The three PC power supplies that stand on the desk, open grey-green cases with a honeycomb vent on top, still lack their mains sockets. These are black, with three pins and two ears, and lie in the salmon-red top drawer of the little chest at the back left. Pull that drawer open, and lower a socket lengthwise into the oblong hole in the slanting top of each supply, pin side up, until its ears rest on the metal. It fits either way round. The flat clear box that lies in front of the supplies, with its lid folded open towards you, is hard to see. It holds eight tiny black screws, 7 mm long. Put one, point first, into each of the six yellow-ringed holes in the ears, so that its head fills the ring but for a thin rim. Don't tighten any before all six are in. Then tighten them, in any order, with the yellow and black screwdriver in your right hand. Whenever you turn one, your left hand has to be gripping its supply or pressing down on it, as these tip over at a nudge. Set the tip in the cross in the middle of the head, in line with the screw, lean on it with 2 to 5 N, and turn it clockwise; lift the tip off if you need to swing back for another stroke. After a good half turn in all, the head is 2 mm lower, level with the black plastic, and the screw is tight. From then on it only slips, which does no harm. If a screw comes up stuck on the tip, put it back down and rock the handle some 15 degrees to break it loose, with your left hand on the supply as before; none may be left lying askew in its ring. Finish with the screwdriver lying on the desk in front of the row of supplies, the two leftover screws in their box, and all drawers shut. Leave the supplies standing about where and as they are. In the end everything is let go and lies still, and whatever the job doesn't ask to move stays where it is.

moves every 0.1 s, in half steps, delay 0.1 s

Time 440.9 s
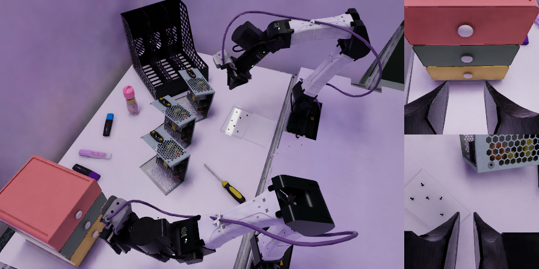C553 R526699447443581488459484590015 L439686318411518541542500591038

R539576454531442446500
R527578455528444451500
R515578455525448456500
R506570461519458464500
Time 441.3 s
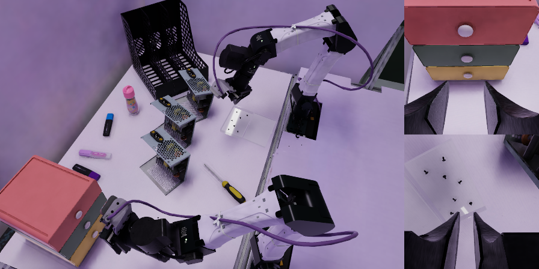C553 R530711440466593487434487574015 L439686318411518541542500591038

R501560467515466471500
R499546473511474480500
R496536478508478485500
R495530481506482490500
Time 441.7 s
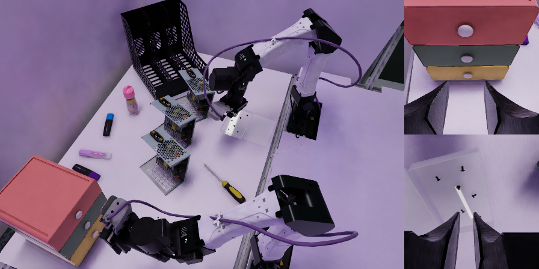C553 R530722435484598489422494562015 L439686318411518541542500591038

R487530481504486493500
R487532483503488497500
R488534485503492497500
R497530490503494497500
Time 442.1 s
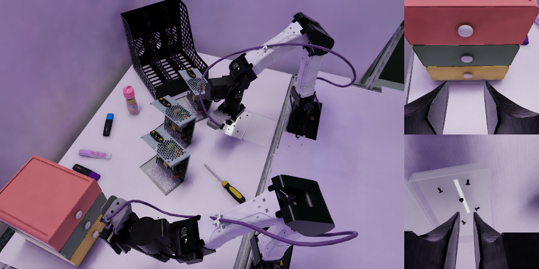C553 R529728432489599490418496557015 L439686318411518541542500591038

R510532497504496493500
R517524502504496493500
R519520503504496493500
R521516503504496493500
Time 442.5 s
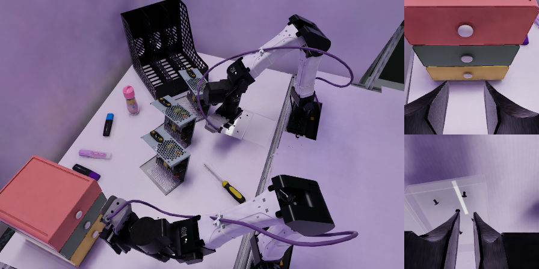C553 R527730432488599490418496556015 L439686318411518541542500591038

R521512501502496493500
R521512501502496493500
R521512503504496491500
R519510501502498493500
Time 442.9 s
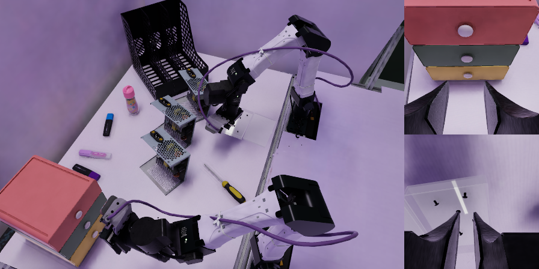C553 R528731432489599490417496556015 L439686318411518541542500591038

R513504501502498493500
R511504503
R509502504
R507500502
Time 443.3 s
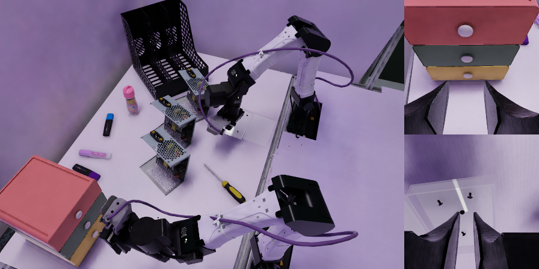C553 R529732432491599491417497555015 L439686318411518541542500591038

R504498501
hold
hold
hold
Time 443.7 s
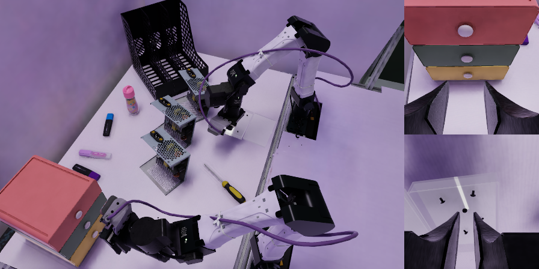C553 R530732432493599491416498555015 L439686318411518541542500591038

R496498499
R496498499
R496498499
R496498499
R496498499
R496498499
R496498499
R496498499
R496498499
R496498499
R498504501
R500510500501500498500
R501512502
R502518501503500495500
R502516501501500496500
R502518501500500494500
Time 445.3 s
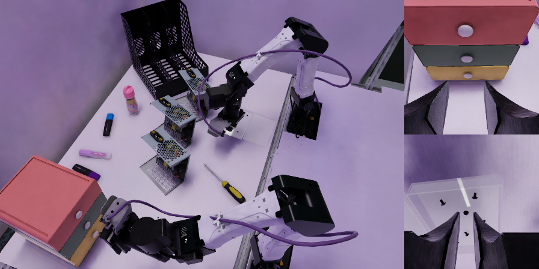C553 R531734432496600493416500555015 L439686318411518541542500591038

R502514499
R500508500
hold
hold
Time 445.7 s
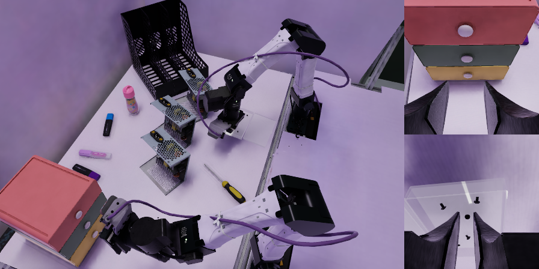C553 R532735433498600494416502555015 L439686318411518541542500591038

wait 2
R493490498498500507500
R489478497497500511500
R489478497497500511500
R488480495496500509500
R490480494496500509500
R490482494498500509500
R491482496498500509500
R491482496498500509500
R490484494498500509500
R493488496498500507500
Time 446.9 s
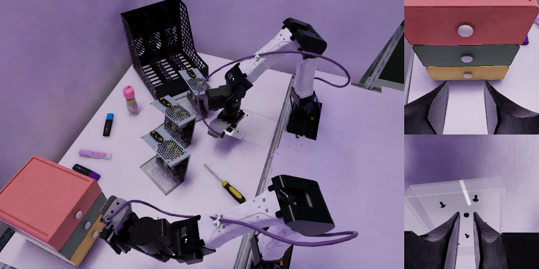C553 R531734432495600493416500555015 L439686318411518541542500591038

R495494495
hold
hold
hold
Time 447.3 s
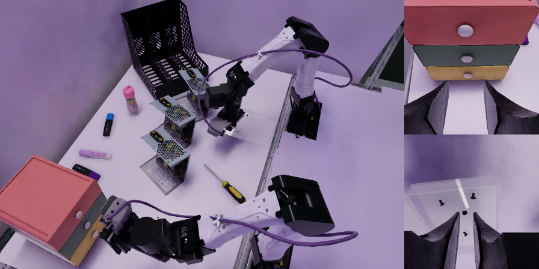C553 R530733432493599492416498555015 L439686318411518541542500591038

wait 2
R500504500
R502506501501500498500
R505512503500500494500
R507518502502500491500
R509524504503500489500
R510524506503500489500
R512522505504500491500
R510516506502500493500
R509514504502500493500
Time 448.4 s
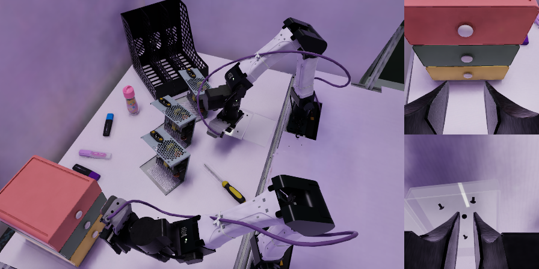C553 R530734432495600492416500555015 L439686318411518541542500591038

R509514504502500493500
R509514504502500493500
R509512504502500493500
R507510504
R505504503
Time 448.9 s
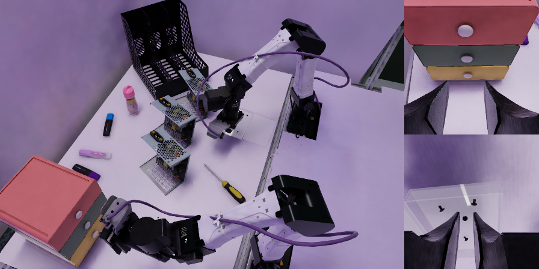C553 R531735432497600493416501555015 L439686318411518541542500591038

R505502503
R505502503
R505502503
R505502503
R505502503
R505502503
R505502503
R502502501
R502502501
R498490501499500504500
R494478500498500509500
R496480499498500509500
R496480501498500509500
R498480501498500507500
R498480499498500507500
R498480499496500507500
R498480499496500507500
R498480499498500509500
R498482501498500507500
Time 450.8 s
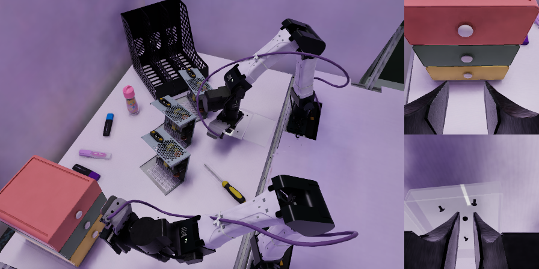C553 R530734432495600493416500555015 L439686318411518541542500591038

R500490500
R505500503
R507508502
R505508503
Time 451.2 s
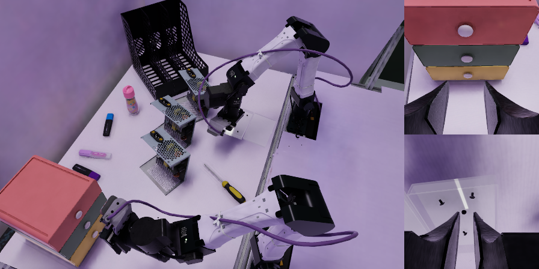C553 R530732432493599492416498555015 L439686318411518541542500591038

R502504501
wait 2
R500504500
R500506500
R502512501501500496500
R504518501502500493500
R507524502504500491500
R507522502504500491500
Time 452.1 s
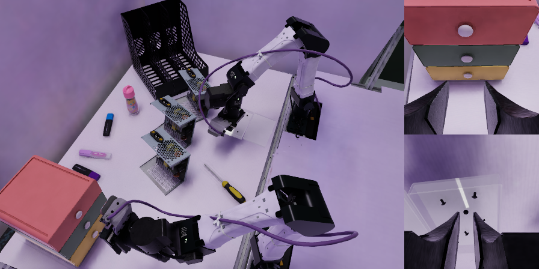C553 R531733432495600493416500555015 L439686318411518541542500591038

R504518501502500493500
R502510501
R500508500
R500508500
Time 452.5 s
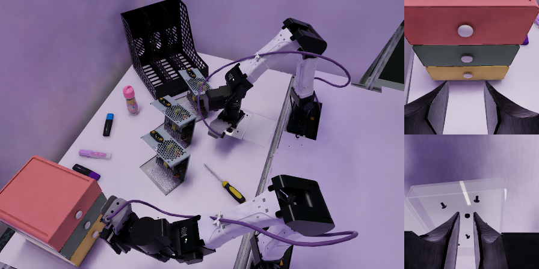C553 R531735432497600493416501555015 L439686318411518541542500591038

R500508500
R500506500
hold
hold
hold
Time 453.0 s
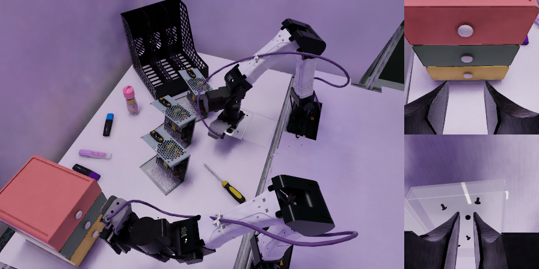C553 R532735432498600493416502555015 L439686318411518541542500591038

R498500501500500500495
R498500501500500500495
R498500501500500500494
R499500498500500500495
R499500496498500501495
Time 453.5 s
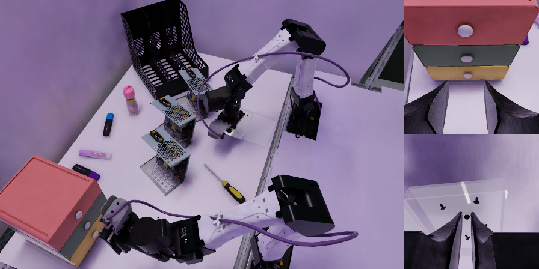C553 R531735433497600494416501555006 L439686318411518541542500591038

R499500496498500501495
R499500498498500501495
hold
R499500496498500501506
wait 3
R496456507494512508500
R492412515490524517500
R472392528482540540500
R451378540476552564500
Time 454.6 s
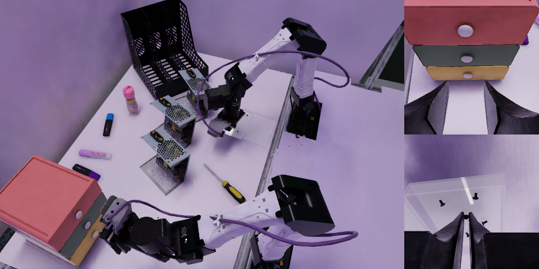C553 R532733434496600493419501558005 L439686318411518541542500591038

R451386548472556574500
R465408555471558570500
R473422553472556564500
R472424549470556566500
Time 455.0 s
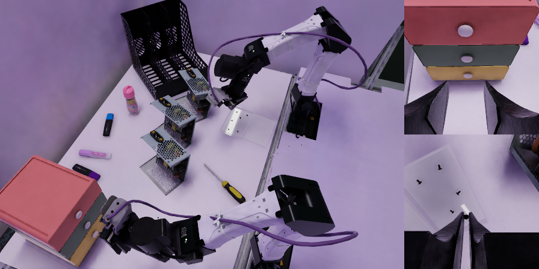C553 R527716443460591487443486581005 L439686318411518541542500591038

R467416548469554570500
R465408547468552575500
R457398549467550579500
R453394550468548581500
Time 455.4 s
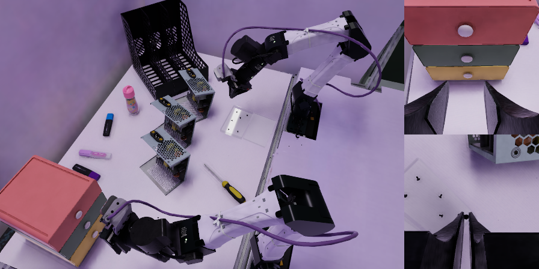C553 R526707451432573490470485594005 L439686318411518541542500591038

R445386550468546587500
R438376554469546591500
R424364556470542597500
R413352563472540603500
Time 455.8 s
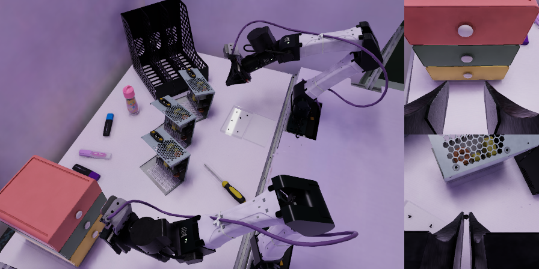C553 R522698458413549499494491599005 L439686318411518541542500591038

R398356567475536600500
R389364571476534596500
R389390565482528579500
R400410560487524566500
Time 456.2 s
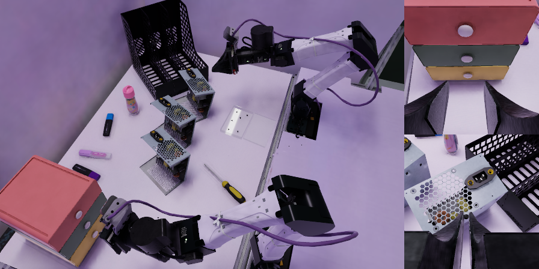C553 R505688467402516510511507599005 L439686318411518541542500591038

R420420550493520552500
R433408545496518549500
R441406543499516544500
R448414539500516537500
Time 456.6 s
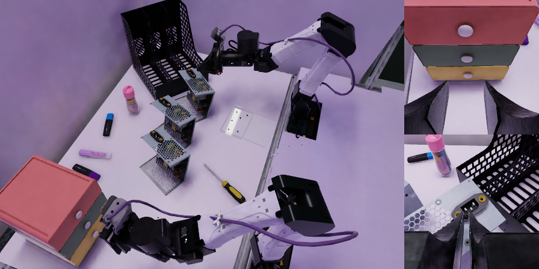C553 R495691471401510514515512598005 L439686318411518541542500591038

R462442535499514525500
R471464531498512517500
R482478526499512511500
R489484522498510507500
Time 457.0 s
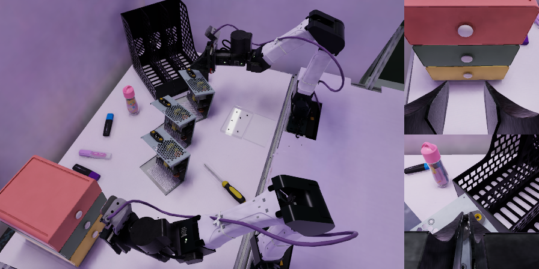C553 R489692474402509516517514598005 L439686318411518541542500591038

R493474519500510508500
R492468517501510510500
R493464519501510512500
R493462519501510512500
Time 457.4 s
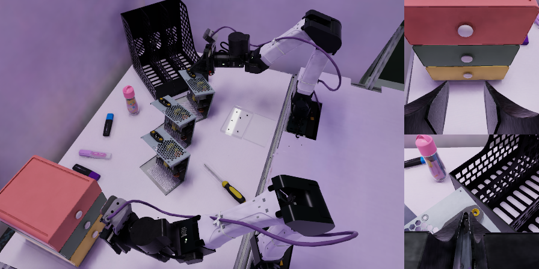C553 R489696474402512516518515597005 L439686318411518541542500591038

R493458519502510514500
R494456516502510514500
R494456516502510514500
R494456518502510514500
R494456516502508514500
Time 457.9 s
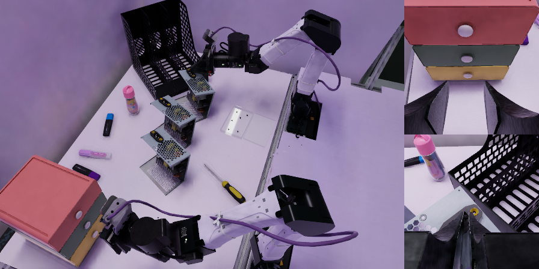C553 R489695475402512517519515597005 L439686318411518541542500591038

R495462512501506512500
R498470507501504510500
R499478502502502508500
R500484500502500506500
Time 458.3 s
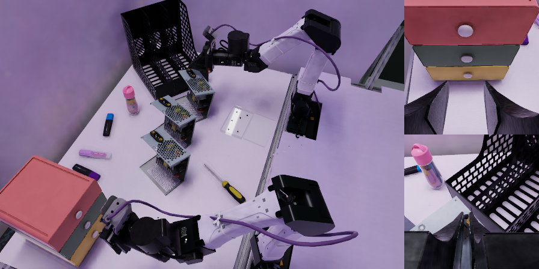C553 R488692477402508520521515596005 L439686318411518541542500591038

R501488498
R501490498
R501494498
hold
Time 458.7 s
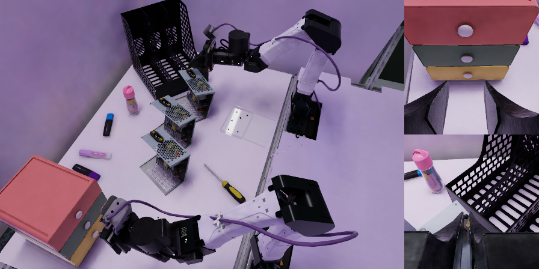C553 R488691477402506521521515596005 L439686318411518541542500591038

hold
hold
R499504498
R499504498
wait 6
R500512500
R498518501499500496500
R498524501498500494500
R496530499498500492500
R496536499497500490500
R494542500497500490500
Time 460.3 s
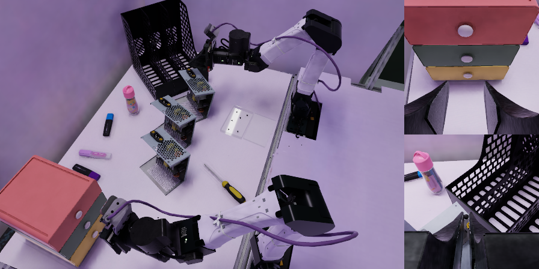C553 R488691477402506521521515596005 L439686318411518541542500591038

R496540501497500490500
R496534501498500492500
R498526499498500494500
R498522499
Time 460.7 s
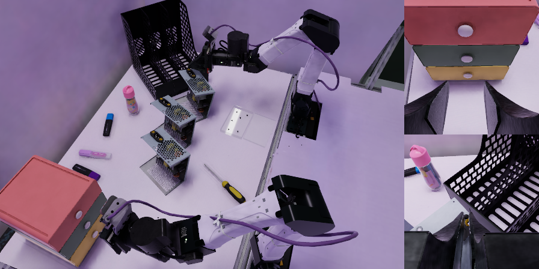C553 R488693477403508521522515596005 L439686318411518541542500591038

R498522499
R498522499
R498520501
R500512500
